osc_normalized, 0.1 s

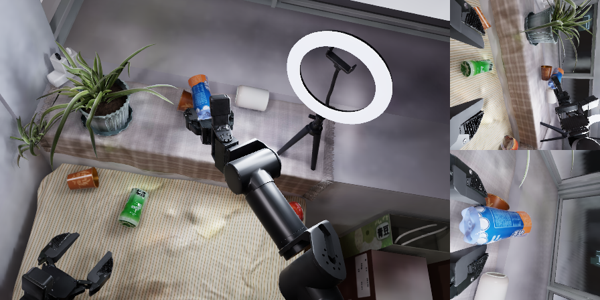R 760 24 280, 83 30 -47, 34 -94 1, 66. L 330 228 267, 87 -32 -38, -35 -94 0, 82. Camera 167 24 1144, 47 -8 -88, 11 -98 15

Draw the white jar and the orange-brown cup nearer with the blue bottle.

[-0.048, -0.001, -0.005, 0.000, 0.000, 0.000, -0.45, 0.000, 0.000, 0.000, 0.000, 0.000, 0.000, -1.00]
